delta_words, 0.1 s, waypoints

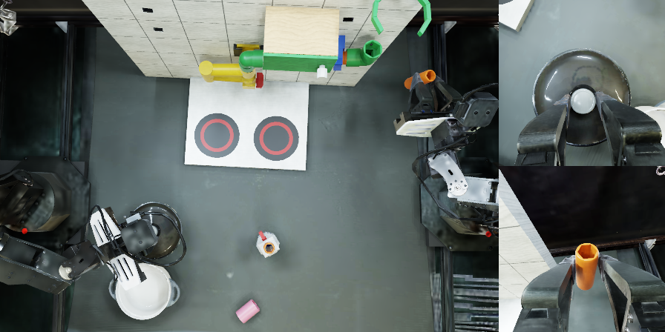R 312 740 228, -10 27 96, 98 19 5, 20. L -211 848 -58, 44 86 24, 47 1 -88, 26. Camera 949, -1 100 9, 100 1 0

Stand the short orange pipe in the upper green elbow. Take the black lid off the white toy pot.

R left 30 up 72 near 24 ccw 8 tipleft 2 close 20 L right 3 down 36 away 19 ccw 1 close 26
